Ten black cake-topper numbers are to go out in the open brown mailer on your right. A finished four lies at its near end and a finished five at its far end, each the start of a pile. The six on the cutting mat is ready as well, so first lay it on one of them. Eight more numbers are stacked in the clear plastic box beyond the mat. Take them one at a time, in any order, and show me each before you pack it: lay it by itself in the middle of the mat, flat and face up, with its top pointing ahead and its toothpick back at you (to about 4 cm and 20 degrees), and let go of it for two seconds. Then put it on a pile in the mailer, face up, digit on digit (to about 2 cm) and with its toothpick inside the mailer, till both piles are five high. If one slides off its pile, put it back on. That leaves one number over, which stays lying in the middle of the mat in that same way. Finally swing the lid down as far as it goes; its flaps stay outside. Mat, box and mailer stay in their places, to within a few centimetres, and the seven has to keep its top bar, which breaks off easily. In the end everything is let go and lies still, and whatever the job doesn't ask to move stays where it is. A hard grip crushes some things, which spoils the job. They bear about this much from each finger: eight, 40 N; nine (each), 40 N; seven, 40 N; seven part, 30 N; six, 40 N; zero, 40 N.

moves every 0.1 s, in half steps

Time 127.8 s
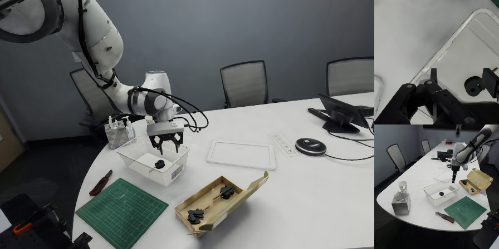C528 R471625418501600500401501483063e426486339

R559488330499364504500
R557502342501360503500
R560510351501356503500
R560522359502356501492
R561530368504354501492
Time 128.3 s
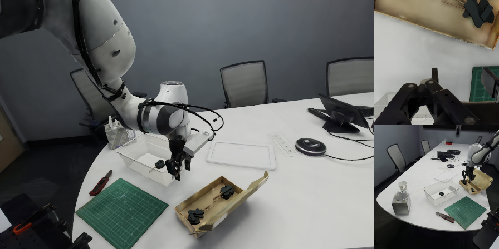C528 R486629386501600497450498413058e435484320

R556546384505364504491
R555560394505374504500
R540564429505412504500
R527562460508446502500
R516538495506470500500
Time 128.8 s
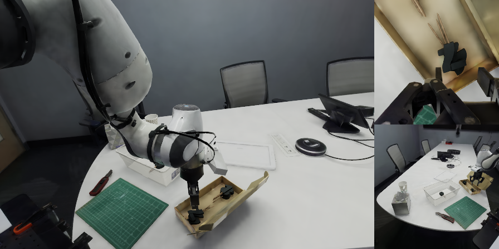C528 R494640367499600498508498400052e443490308

R513518511504482499500
R512500514503490499500
R515492513503492499500
R513490511503494499500
R510492509503494499500
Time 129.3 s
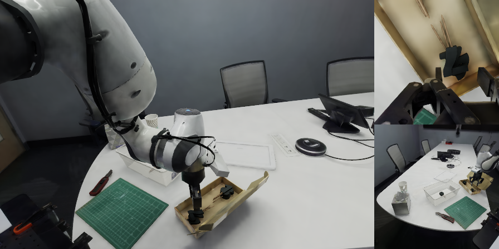C528 R495642367500600499513499401052e444493307

R506494508
R503496505
hold
hold
hold
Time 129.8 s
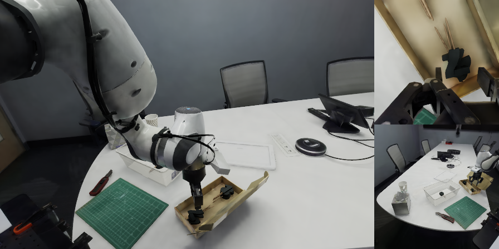C528 R495641368500600500514500401052e444493307

hold
R503518499500502500493
R506536500500502500493
R512554502500502500487
R518568504500502500492
R518566504501502498494
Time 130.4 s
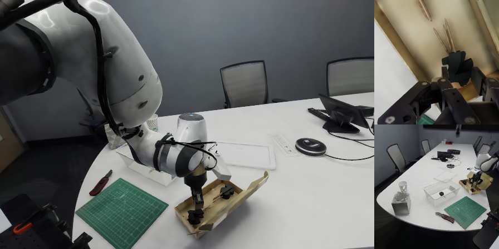C528 R496647368498600500513500401037e446497307

R515560505
R511546506
R511532506
R511518504
R510510503
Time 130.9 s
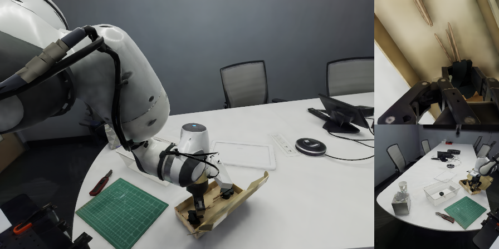C528 R496654369498600501513501401037e448503308

R508506501
R506504500
R506504500
R506504500
R504504499
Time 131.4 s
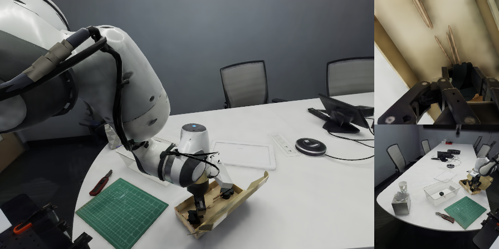C528 R497655369499600501514501401037e448504309

hold
hold
hold
hold
hold
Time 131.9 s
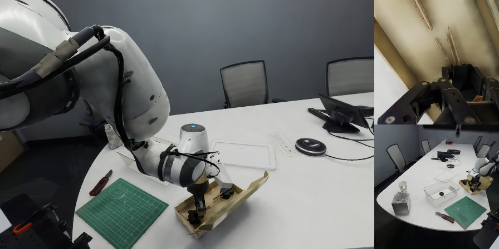C528 R498655369500600500513500401037e448504310

hold
hold
R498498499500500500463
R498498499500500500463
R498498499500500500467
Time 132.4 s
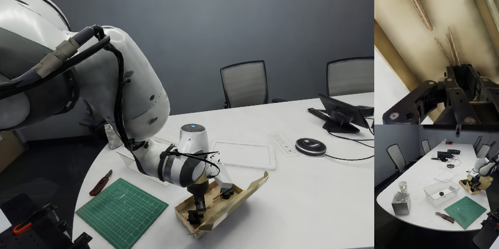C528 R498655369500600500513500401021e448504310

R498498499500498500476
R498498499500498500482
R498498499500500500482
R498498499500500500482
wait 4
R499492497
R497486497
R497486491
R494488486
R493494483
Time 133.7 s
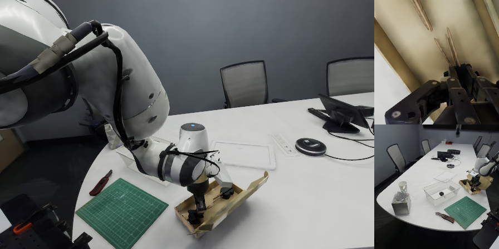C528 R498654368500600500513500401018e448503310

R493500483
R494500486
R495498490
R496496492
R495496494
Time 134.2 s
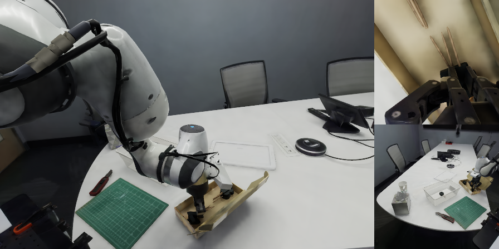C528 R497655367500600500513500401018e448503310

R497496495
R497496495
R499496497
hold
hold
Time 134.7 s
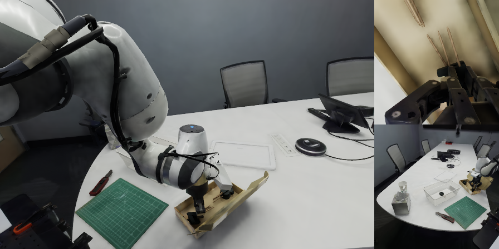C528 R497654366500600500513500401018e448502309

hold
hold
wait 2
R499500502499500502517
R499500502499500502517
R500502500499500502517
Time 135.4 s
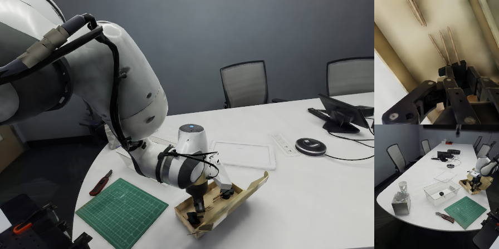C528 R497654367500600500513500401030e448502309

R501502498499500502509
hold
hold
hold
hold
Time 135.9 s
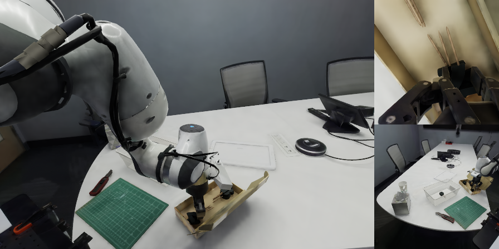C528 R497654366500600500513500401035e448502309

hold
hold
hold
R501474503
R503444503
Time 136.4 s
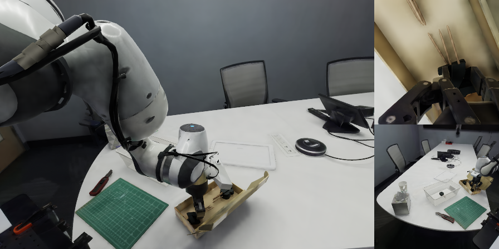C528 R497653367499600500513500401035e447501309

R493398517500516500500
R481360527498534499500
R451360560496570499511
R426376586494602498511
R410404606492624498517
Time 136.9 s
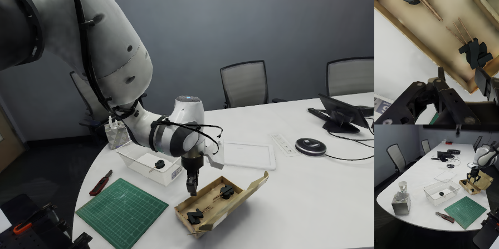C528 R492634379498600503477502403046e441489312

R404424616492636498509
R407440619492640498513
R416450618492644498506
R421460622493644496507
R426468626493644496500
